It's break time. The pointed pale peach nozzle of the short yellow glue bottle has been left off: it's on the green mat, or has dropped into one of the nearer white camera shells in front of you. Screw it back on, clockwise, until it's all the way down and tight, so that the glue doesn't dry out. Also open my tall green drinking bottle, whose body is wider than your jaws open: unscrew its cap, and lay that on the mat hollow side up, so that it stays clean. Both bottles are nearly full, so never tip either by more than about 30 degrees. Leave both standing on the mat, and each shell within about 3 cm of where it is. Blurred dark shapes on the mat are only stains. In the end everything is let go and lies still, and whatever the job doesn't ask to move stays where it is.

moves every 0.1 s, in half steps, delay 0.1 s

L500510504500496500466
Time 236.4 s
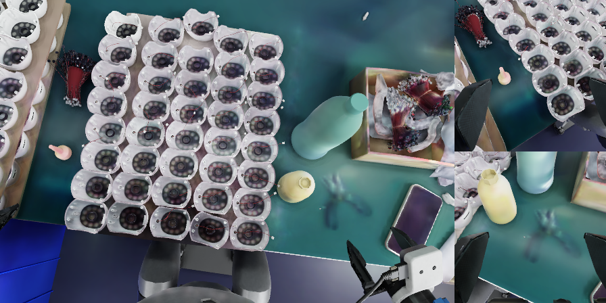C577 R569639247474557578596506528082e564635183 L425624262551558564581493441082e419614200

L499520510500494502466
L500546520500486502479
L502566528500480504500
L504566526498482502500e507526489
L506570526496482502500e505524494
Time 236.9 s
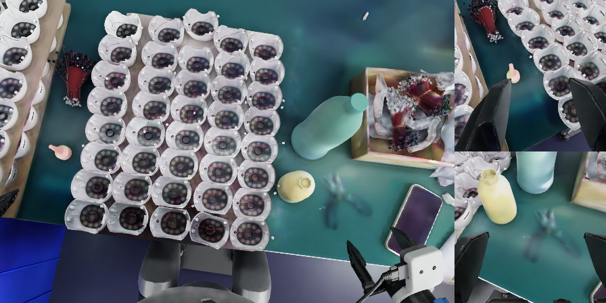C577 R569639247474557578596506528082e564635183 L424632266542558570587495451049e420619200

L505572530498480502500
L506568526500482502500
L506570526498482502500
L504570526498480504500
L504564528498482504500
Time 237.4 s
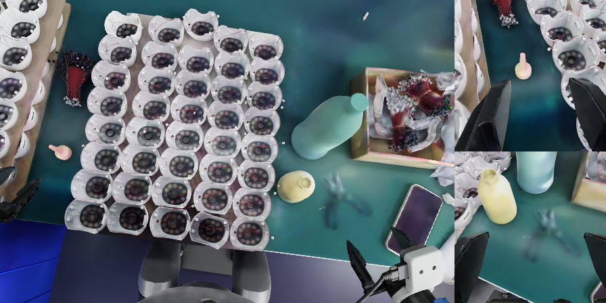C577 R569639247474557578596506528082e564635183 L424647272529559575594497466049e422626200

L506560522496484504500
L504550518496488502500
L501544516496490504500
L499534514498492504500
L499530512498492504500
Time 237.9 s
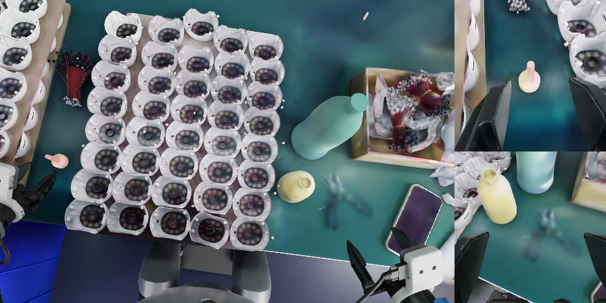C577 R569639247474557578596506528082e564635183 L424659278520560577597497477049e423632202

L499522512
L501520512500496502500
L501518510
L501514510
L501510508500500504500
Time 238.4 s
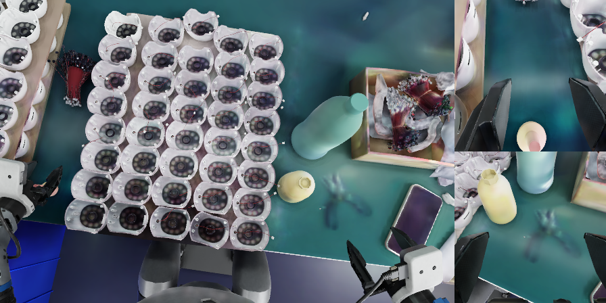C577 R569639247474557578596506528082e564635183 L424664280516561577598497482049e424635204

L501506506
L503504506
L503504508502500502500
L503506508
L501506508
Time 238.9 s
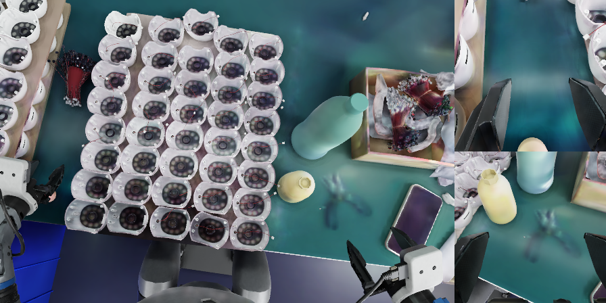C577 R569639247474557578596506528082e564635183 L424666281515562577599497483049e425636204

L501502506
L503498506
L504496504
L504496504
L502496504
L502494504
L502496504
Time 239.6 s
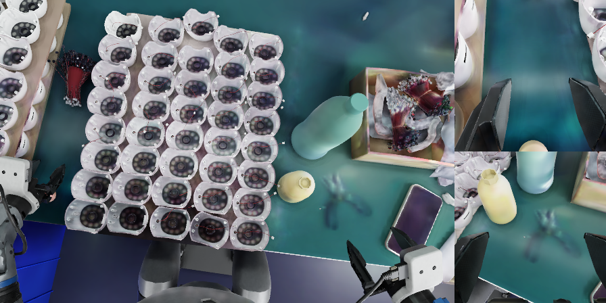C577 R569639247474557578596506528082e564635183 L423667281514562578599498484049e425637205

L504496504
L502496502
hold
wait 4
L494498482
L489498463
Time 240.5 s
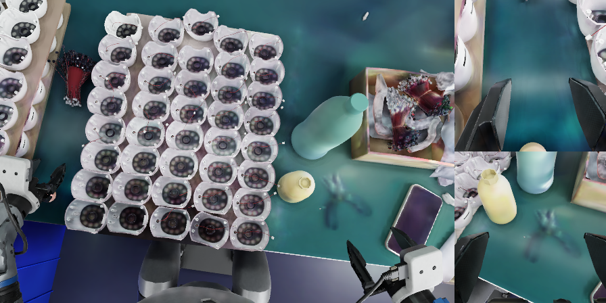C577 R569639247474557578596506528082e564635183 L424667281514561578599498483049e425637204

L486496457
L487496465
L490500473
L490502475
L492504477
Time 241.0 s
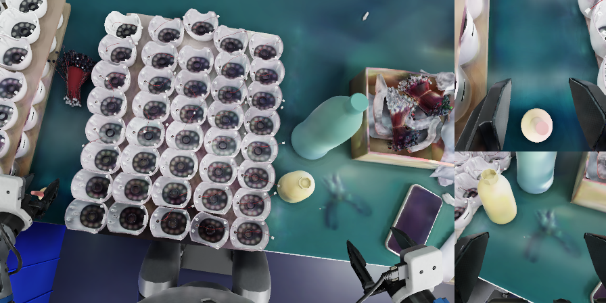C577 R569639247474557578596506528082e564635183 L421667273514561578598499483049e427635198

L492506479
L495504486
L495504488
L493506487
L493508485
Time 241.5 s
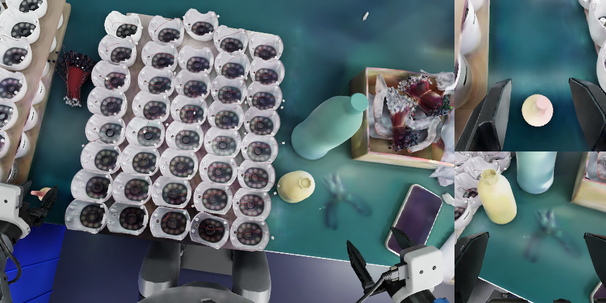C577 R569639247474557578596506528082e564635183 L421668270515560578598499482049e428635195

L493506489
L493506489
L493508487
L491508485
L491508485
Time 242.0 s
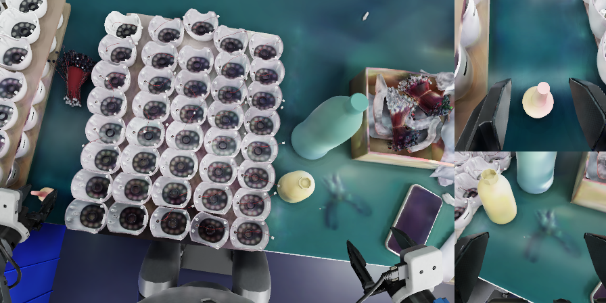C577 R569639247474557578596506528082e564635183 L420669268515560578598499482049e428635193

L493506489
L495504492
L495504494
L495504494
L495504494
L495504494
L498502496
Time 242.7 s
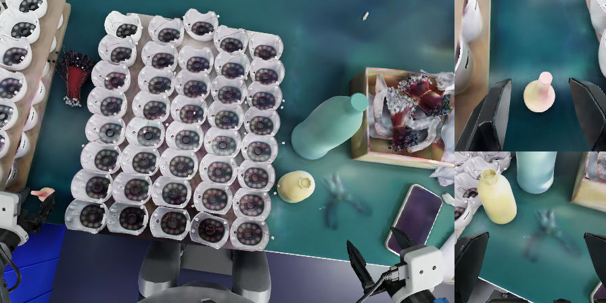C577 R569639247474557578596506528082e564635183 L419669267515560578598499482049e429635193

L498502496
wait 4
L500504500
L500508502
L502512502
L504514502
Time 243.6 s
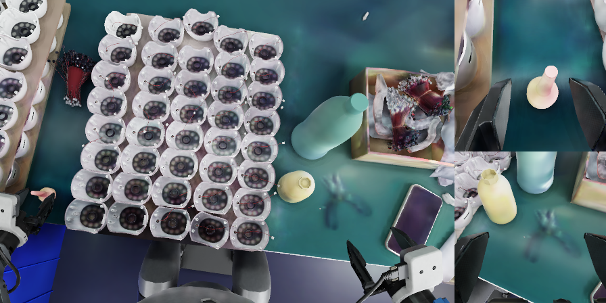C577 R569639247474557578596506528082e564635183 L419670267514560579599499484049e429635192

L504514502
L502514502
L502514502
L502512502
L504512502
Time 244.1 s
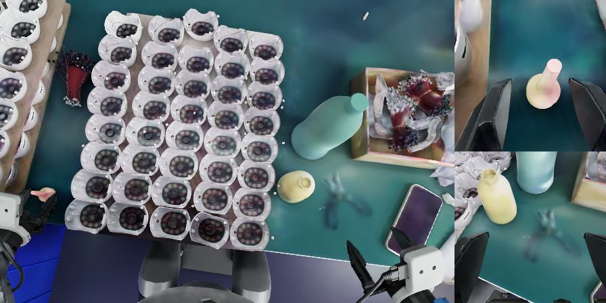C577 R569639247474557578596506528082e564635183 L419673267514560578599499484049e430636193

L504514502
L504514502
L504512502
L504508502
L504504502
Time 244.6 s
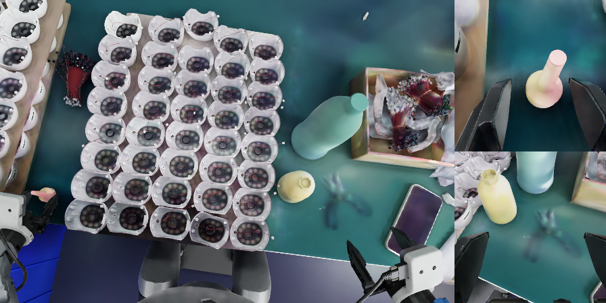C577 R569639247474557578596506528082e564635183 L419675267514560578599499484049e430637193

L504502502
L504502502
L504502502
L504500502
hold
L502500502500500500467
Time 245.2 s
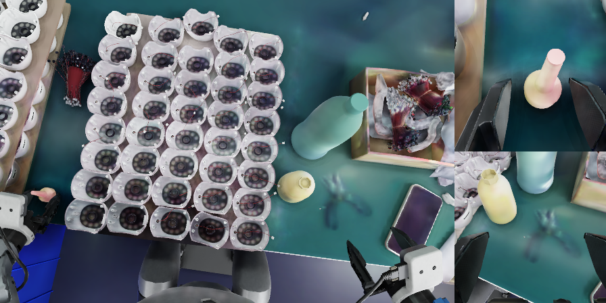C577 R569639247474557578596506528082e564635183 L419675267514561578599498483049e430637193

L502500502500500500467
L500500500498500500480
L500500500498500500487
L500500500500500500487
L500498500500500500487
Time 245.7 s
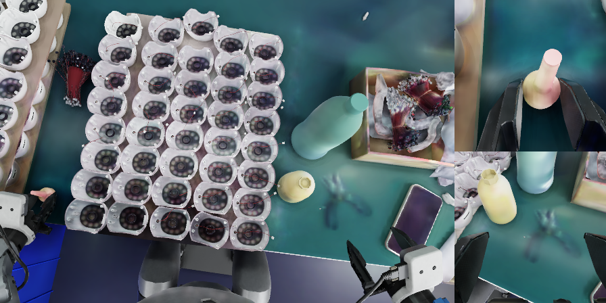C577 R569639247474557578596506528082e564635183 L419675267514561578599498483029e430637193

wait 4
L504470496500502500490
L509438491500506500490
L541418511502518496490
L571412532505530494490
L584434539505532494490
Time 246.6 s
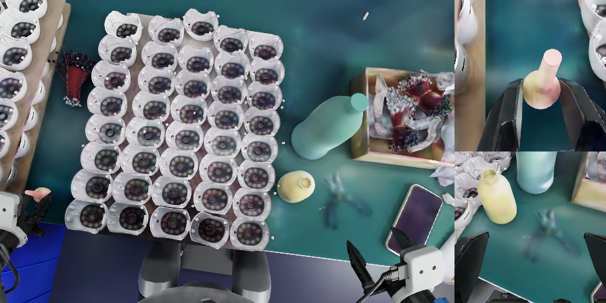C577 R569639247474557578596506528082e564635183 L423666267519562576597500476029e428633192

L583456533503530494490
L579472529501526494490
L556486517500518496490
L557494513497518494490
L567496514499520494490
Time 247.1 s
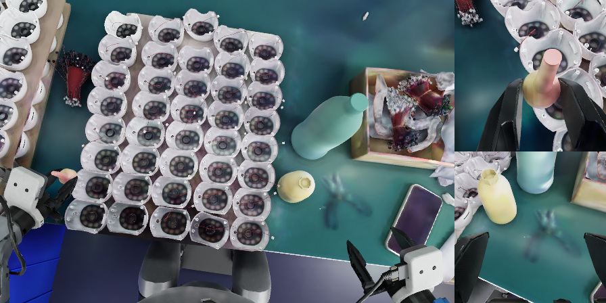C577 R569639247474557578596506528082e564635183 L438656273536559572590498457029e424631199

L584494519499524494490
L561498511498516496490
L561500509498516496490
L569500508498518496490
L585498511500524496490
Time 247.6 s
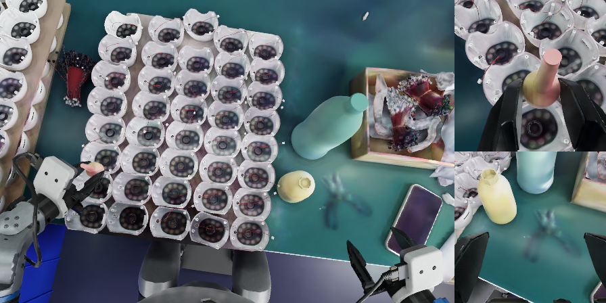C577 R569639247474557578596506528082e564635183 L452655276546558567583497445029e422631205

L562504503496518496490
L562506501495518494490
L570502502498520496490
L587498503498526496490
L562502499496518496490
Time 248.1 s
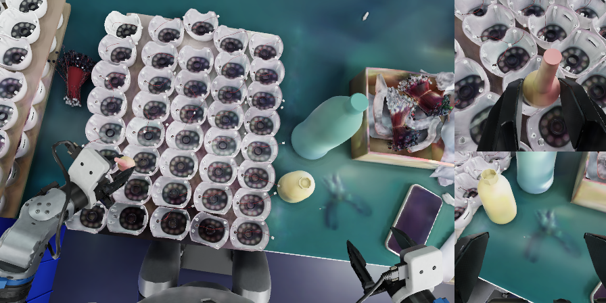C577 R569639247474557578596506528082e564635183 L467653278557556560573497432029e422633215

L562506495494518497490
L570502496496520496490
L586496499498526498490
L562506495496518498490
L563508491494518499490
